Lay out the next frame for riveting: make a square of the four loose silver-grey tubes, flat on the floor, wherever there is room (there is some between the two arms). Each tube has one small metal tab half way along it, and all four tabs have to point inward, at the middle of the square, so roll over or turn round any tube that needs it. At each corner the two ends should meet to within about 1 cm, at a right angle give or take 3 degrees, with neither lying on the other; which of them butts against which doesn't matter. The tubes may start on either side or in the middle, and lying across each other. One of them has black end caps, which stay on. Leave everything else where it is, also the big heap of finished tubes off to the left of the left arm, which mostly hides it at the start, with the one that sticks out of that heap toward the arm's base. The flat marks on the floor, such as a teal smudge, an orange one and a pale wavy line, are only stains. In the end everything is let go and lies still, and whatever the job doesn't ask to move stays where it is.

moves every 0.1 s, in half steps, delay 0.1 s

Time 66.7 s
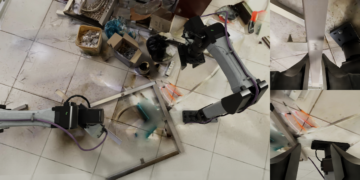C580 R566689312500600500599500517054 L440698252502600500434501425020

R499496498 L539590371500570496490
R499496498 L532594379499562494490
R499496498 L521582413498544492490
R499496498 L515568442496530491490
R499496498 L508552474497514493490
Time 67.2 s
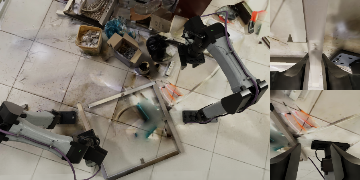C580 R566689312500600500599500517054 L444715228498600501407499463020

L501542493497508495490
L499524498497506495490
L499512498498506496490
L502504504498504496490
L502502508498500496490
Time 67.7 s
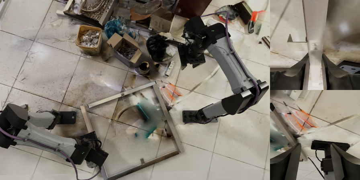C580 R566689312499600501599500517054 L445721226499600501406499465020

L500500509
L499500507
L497500508
L497500508
L497500508
L497500508
L497500508
L497500508
L496498506
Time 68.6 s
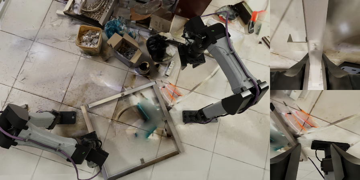C580 R566689312499600501599500517054 L445722226499600501406499465020

L497496504
L501492502
L503492501
L503492501
L504502500
L505512502
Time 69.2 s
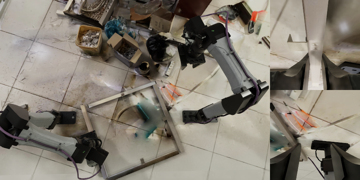C580 R566689312499600501599500517054 L445723227498600501406499465020

L509520500
L513526499
L514522496
L514520496
L512516497
